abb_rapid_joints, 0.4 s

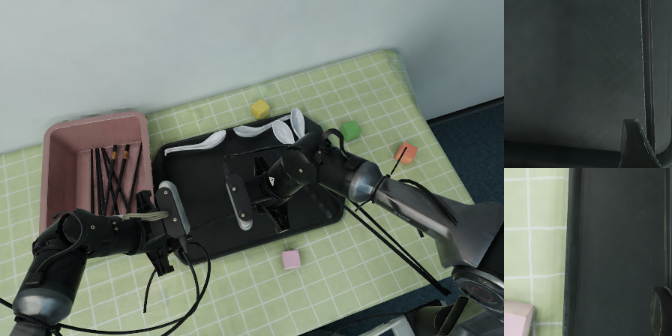R joints 30 107 -79 18 54 -70, 330 -54 108, 8 33 -94, 100 0 8, 6. L joints -14 99 -69 -37 55 94, 329 96 133, 8 -53 -85, -100 0 -10, 30. Camera 154 21 758, 36 -13 -92, -35 -94 0
T_ROB_R: MoveAbsJ [29.9,107.3,-79.4,17.9,54.2,-70.0], vmax, fine, tool0;
T_ROB_R: g_MoveTo 6.2;
T_ROB_L: MoveAbsJ [-14.4,99.4,-69.4,-36.7,54.9,94.3], vmax, fine, tool0;
T_ROB_L: g_MoveTo 29.7;

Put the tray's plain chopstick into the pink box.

T_ROB_R: g_MoveTo 0.0;
T_ROB_L: MoveAbsJ [-17.3,103.5,-67.5,-39.2,48.8,96.0], vmax, fine, tool0;
T_ROB_L: g_MoveTo 30.5;
